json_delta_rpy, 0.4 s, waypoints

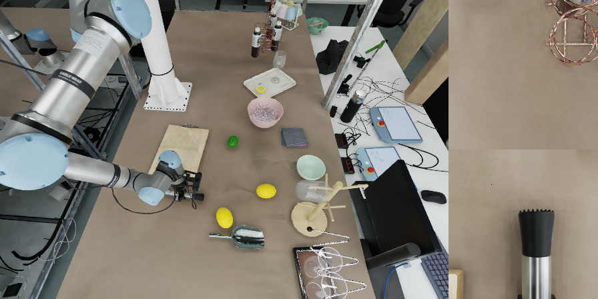R 210 -684 21, 0 0 -100, -10 -100 0, 28. L 449 804 212, -7 3 -100, 12 -99 -4, 88. Camera 442 -1123 1026, -5 58 -82, 100 7 -1

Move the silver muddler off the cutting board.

{"right": {"position": {"x": 0.3, "y": 1.2, "z": -1.8}, "rotation": {"roll": 0.2, "pitch": 0.5, "yaw": 0.0}, "grip": 0.60}}
